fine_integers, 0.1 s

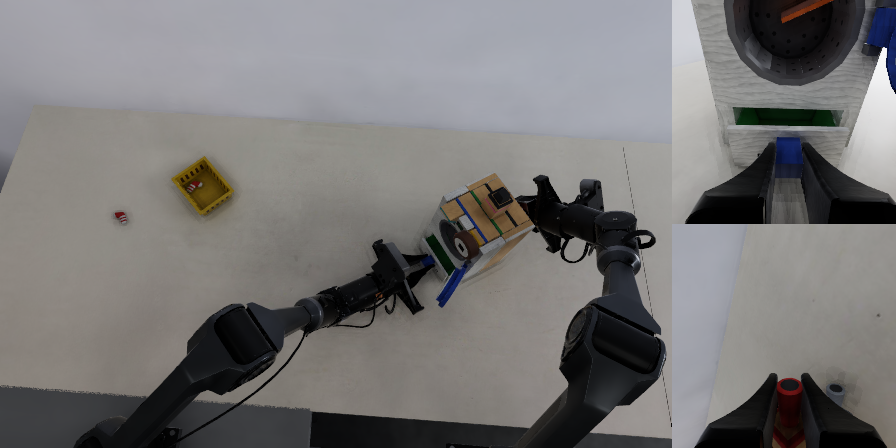R 508 -400 80, 61 37 -70, -59 -38 -71, 17. L 386 -205 30, 50 -83 -25, -85 -52 1, 18. Camera 71 -36 966, 39 2 -92, 6 -100 0
50805,-39967,7983,-21071,11623,-4942,1723,38623,-20504,2973,18331,-10238,14107,1779

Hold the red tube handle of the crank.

50674,-40243,7868,-21044,11689,-4943,0,39089,-21608,2965,18301,-10307,14063,0
